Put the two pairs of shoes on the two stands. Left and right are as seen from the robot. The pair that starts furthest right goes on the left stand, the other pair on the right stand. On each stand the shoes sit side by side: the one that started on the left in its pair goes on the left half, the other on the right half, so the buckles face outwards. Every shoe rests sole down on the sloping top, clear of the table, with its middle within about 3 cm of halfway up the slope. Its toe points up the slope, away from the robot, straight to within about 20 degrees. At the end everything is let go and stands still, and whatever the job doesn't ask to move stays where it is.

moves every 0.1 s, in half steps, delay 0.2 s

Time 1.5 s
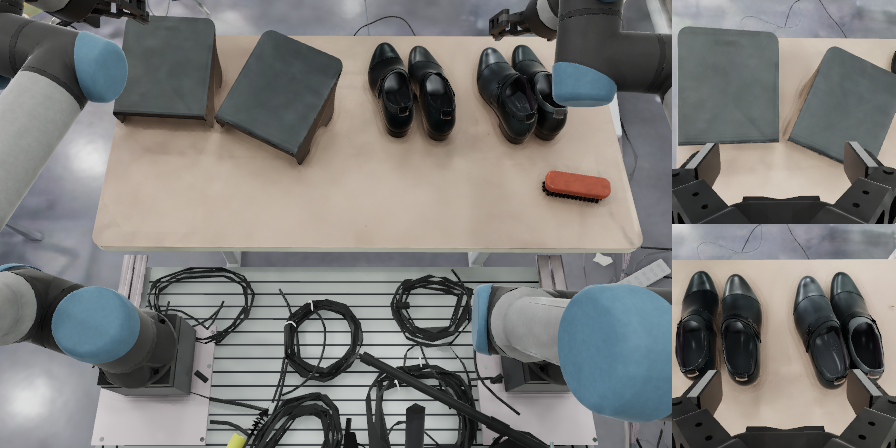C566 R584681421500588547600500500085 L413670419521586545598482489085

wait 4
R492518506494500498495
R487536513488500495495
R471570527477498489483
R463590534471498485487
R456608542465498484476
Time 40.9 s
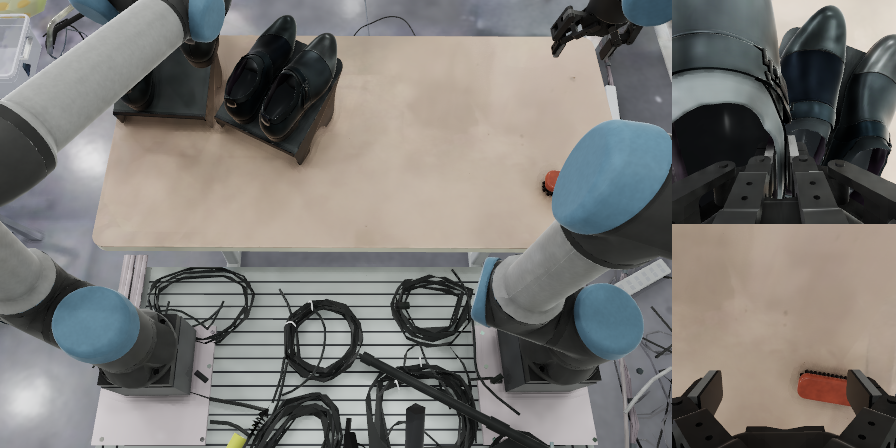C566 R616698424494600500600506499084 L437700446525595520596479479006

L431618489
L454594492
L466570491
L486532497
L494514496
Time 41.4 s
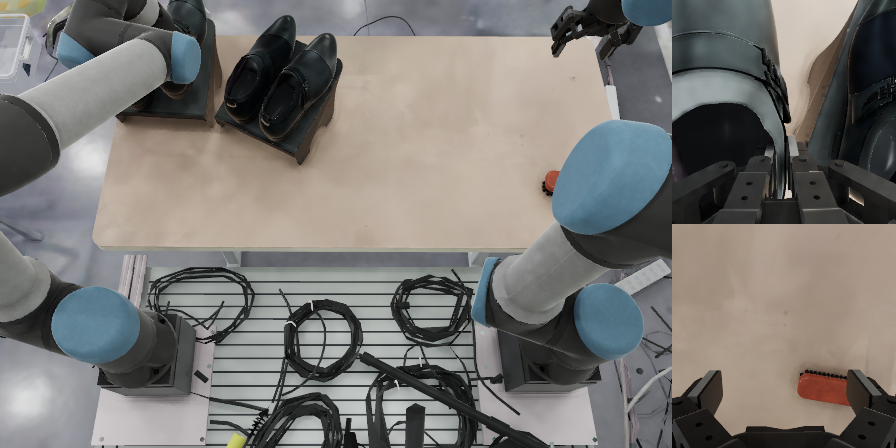C566 R616698424494600500600506499084 L423723444525595521596480479006

hold
hold
L502512498
L502524496
L500534496
L500532496
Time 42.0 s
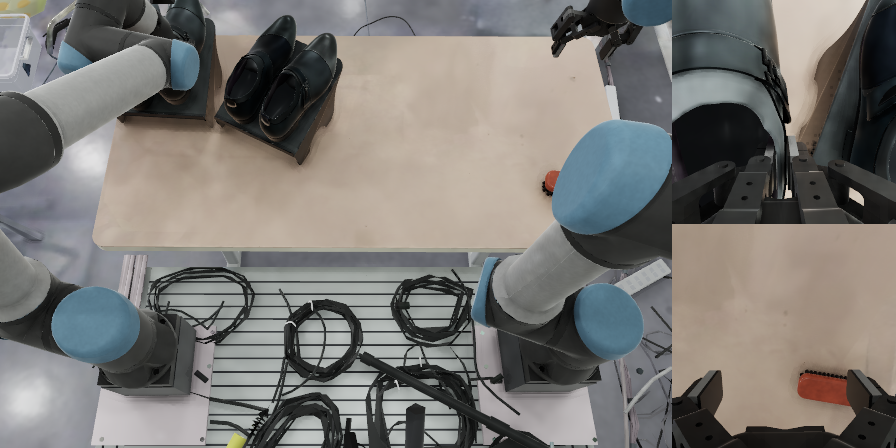C566 R616698424494600500600506499084 L423727444525594521595479478006

L500526496
L500520496
L502512498
L502510498
L502506498500500500526
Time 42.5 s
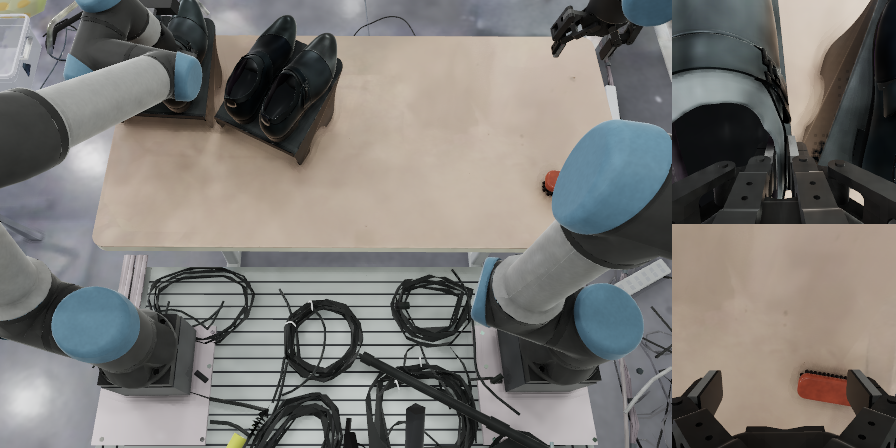C566 R616698424494600500600506499084 L422732443525594521595479478006

L500506498500500500526
L500504498500500500526
L500504498500500500515
hold
hold
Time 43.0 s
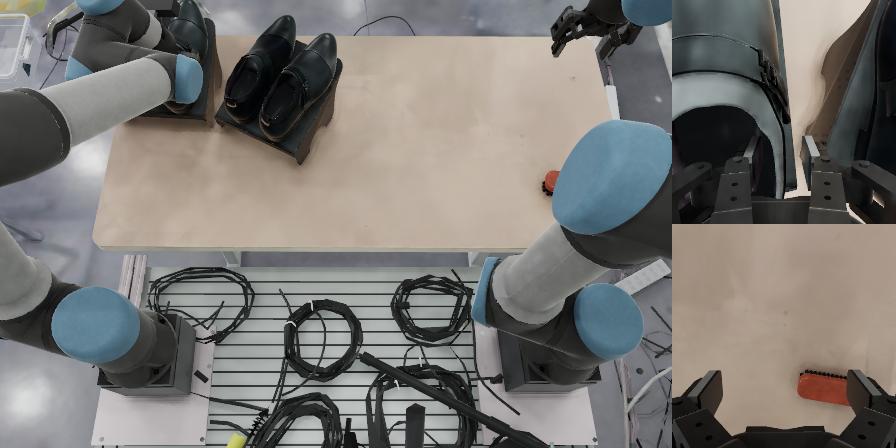C566 R616698424494600500600506499084 L422732443525594521595479478032

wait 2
L496480494
L490458490
L479416481
L475386477502498500500
L487362467506494502500
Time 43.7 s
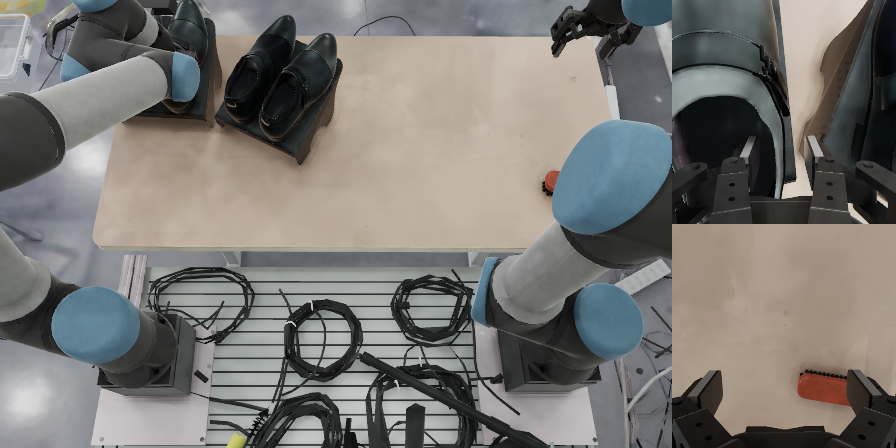C566 R616698424494600500600506499084 L421727441525595521595480479032

L502356460510490506500
L520356453514488507540
L530358453516486509540
L540362450516484509540
L544364448516484509540
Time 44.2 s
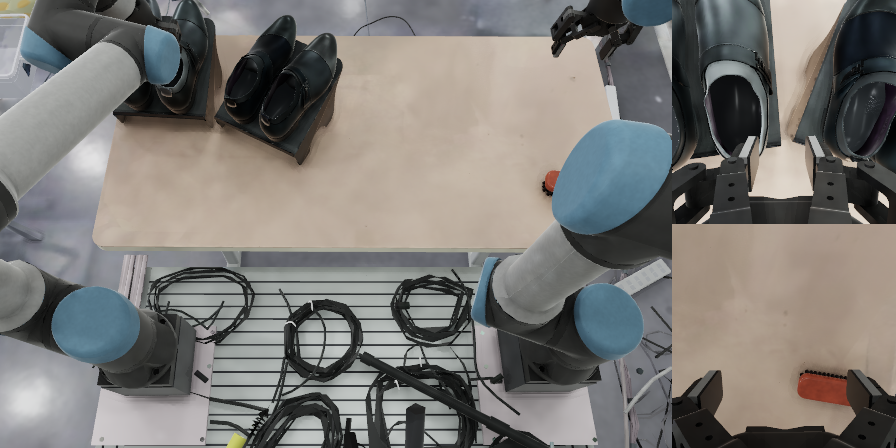C566 R616698424494600500600506499084 L422697432520594529597484484045

L544370450516484509528
L542376452516484509516
L530402463514488507505
L521426473510492506500
L507460488506496502500
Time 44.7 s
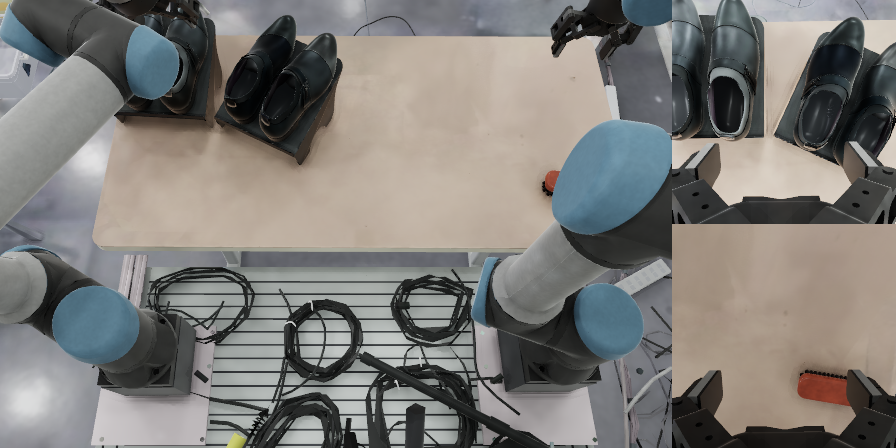C566 R616698424494600500600506499084 L432670420509591541600492495085

L502478496
L498492500
L498494500
L496494500
L496494500
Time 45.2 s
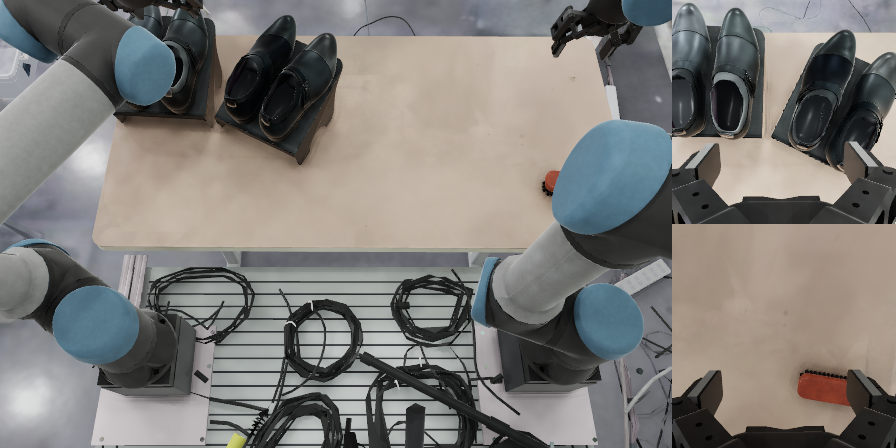C566 R616698424494600500600506499084 L434665419508590543600493496085

L498496500
hold
hold
hold
hold
hold
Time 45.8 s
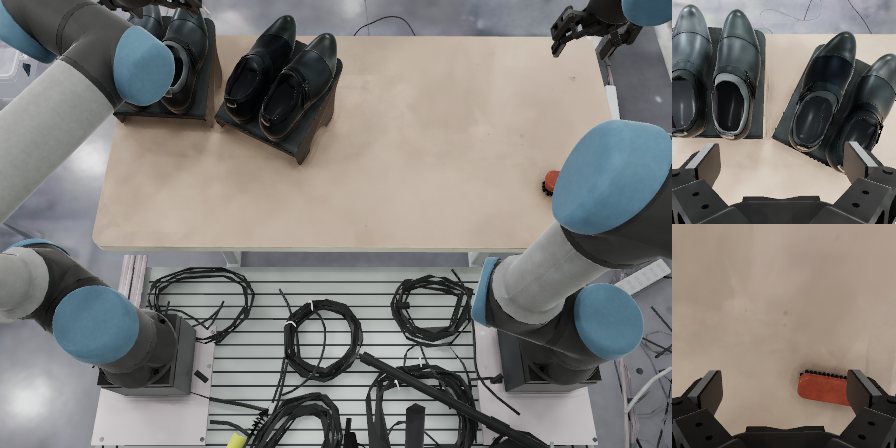C566 R616698424494600500600506499084 L433665419508590543600493496085

hold
hold
hold
hold
hold
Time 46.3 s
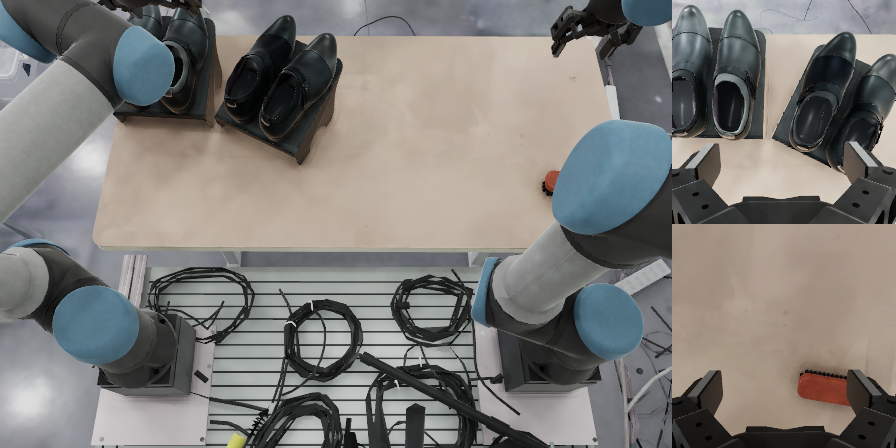C566 R616698424494600500600506499084 L433665419508590544600493496085

hold
hold
hold
hold
hold
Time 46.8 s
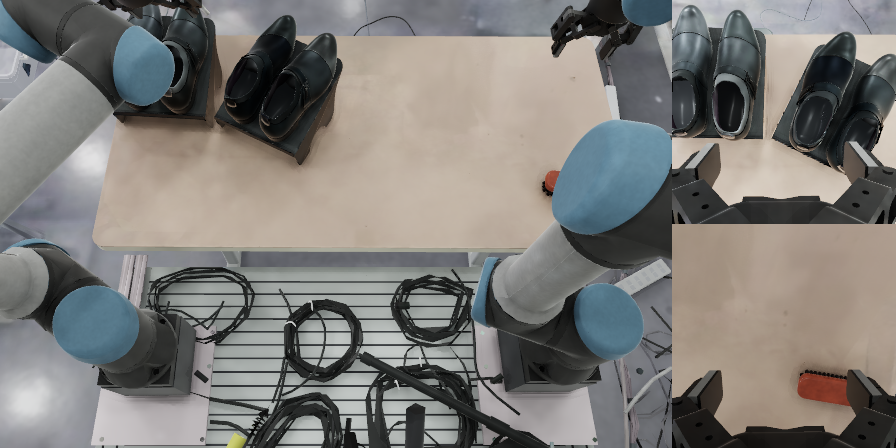C566 R616698424494600500600506499084 L433665419508590544600493496085

done
